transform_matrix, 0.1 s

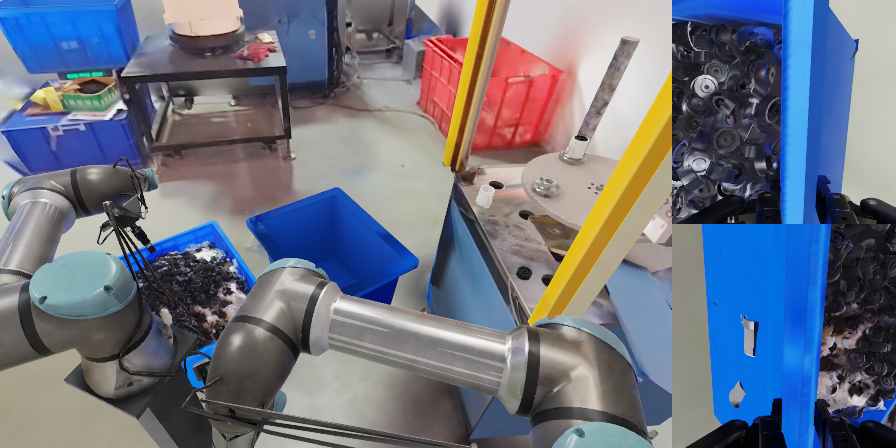R 264 391 228, 59 48 -65, 36 57 74, 30. L 473 882 229, -10 -56 -82, 44 72 -54, 29. Camera -193 -134 1236, 69 29 -66, 38 -92 0
right matrix: -0.726 0.360 0.586 0.264 0.669 0.568 0.479 0.391 -0.160 0.740 -0.653 0.228; gripper: 0.030
left matrix: -0.893 0.440 -0.097 0.473 0.414 0.720 -0.557 0.882 -0.175 -0.538 -0.825 0.229; gripper: 0.029

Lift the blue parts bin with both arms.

right matrix: -0.724 0.355 0.592 0.268 0.675 0.544 0.499 0.401 -0.145 0.760 -0.634 0.245; gripper: 0.000
left matrix: -0.893 0.442 -0.090 0.476 0.413 0.720 -0.558 0.883 -0.181 -0.535 -0.825 0.238; gripper: 0.000
